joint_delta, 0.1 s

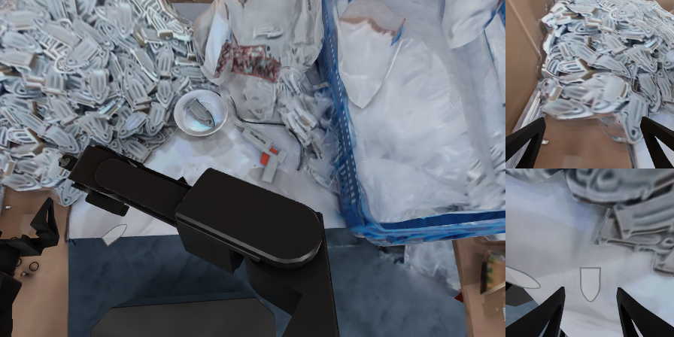R joints -65 6 93 -65 -69 2 75, 472 28 33, 0 0 -100, 89 -45 0, 53. L joints -4 -5 0 104 4 1 -31, 451 220 71, 94 -2 -35, -2 -100 -1, 99. Camera 326 -181 685, 27 -7 -96, -8 -100 5

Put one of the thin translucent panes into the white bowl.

R500495524514490504480501 L500500500500500500500501
